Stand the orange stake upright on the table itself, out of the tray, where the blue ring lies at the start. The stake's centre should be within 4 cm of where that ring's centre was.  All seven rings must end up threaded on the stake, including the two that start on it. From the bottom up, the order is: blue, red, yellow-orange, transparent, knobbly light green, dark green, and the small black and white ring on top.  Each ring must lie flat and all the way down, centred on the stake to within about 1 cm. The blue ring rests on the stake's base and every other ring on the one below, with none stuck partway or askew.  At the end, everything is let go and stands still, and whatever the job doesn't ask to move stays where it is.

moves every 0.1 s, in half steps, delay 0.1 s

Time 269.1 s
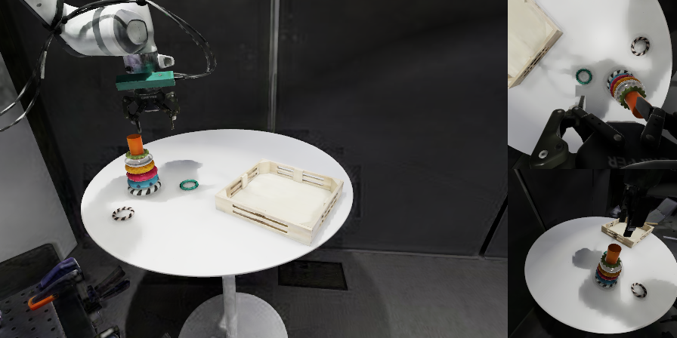C528 R430579445504600501403504476088e402463338

R546538503497496508500
R538556519497496508500
R541574529500496506500
R537562529500496506500
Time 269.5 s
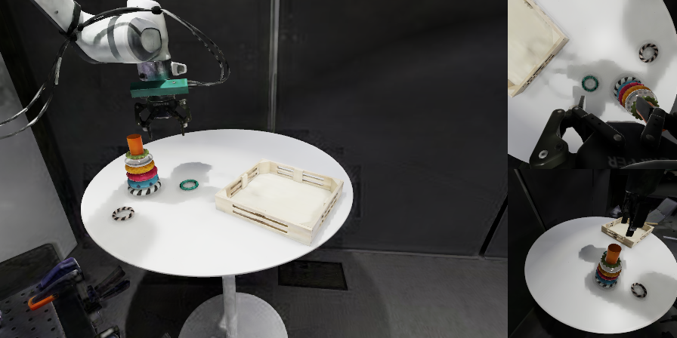C528 R438584443502600499403502476088e406466340

R533570534500496506500
R529576539501494504500
R527584545501494504500
R521570539e530552550
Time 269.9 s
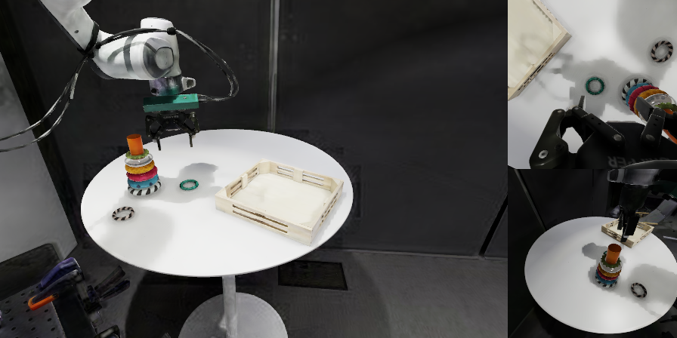C528 R442594445501600499403501476088e412471345

R519576538e527556551
R517576537
R516574535
R516570533
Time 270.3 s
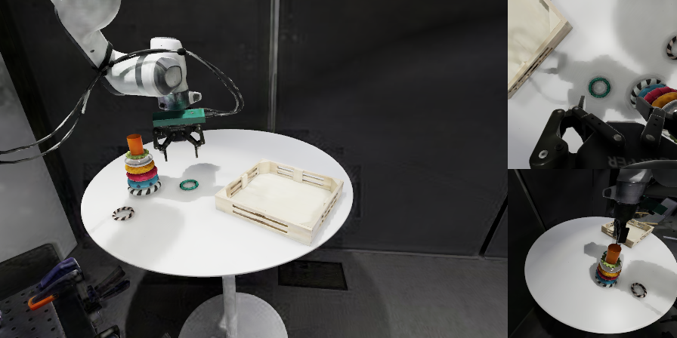C528 R444605448501600499403500476088e415477351

R515552526
R511546523
R509540518
R508536515
